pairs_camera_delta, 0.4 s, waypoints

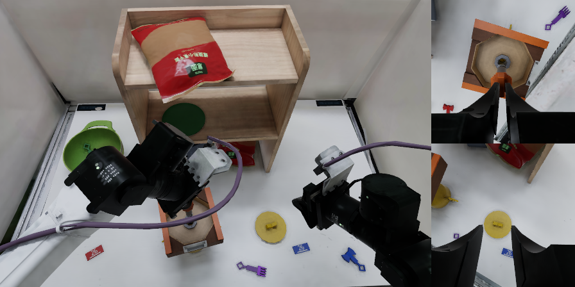R 191 118 591, -46 -32 83, 85 -43 31, 35. L -63 125 588, 44 25 86, 53 70 -48, 8. Camera 831, 2 -56 -83

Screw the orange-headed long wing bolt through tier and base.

R: position x=+0 y=+0 z=+0 rotation rx=+0.1 ry=+0.0 rz=+0.0 grip=+1 | L: position x=-1 y=+23 z=+32 rotation rx=-0.7 ry=-0.8 rz=+0.0 grip=-8
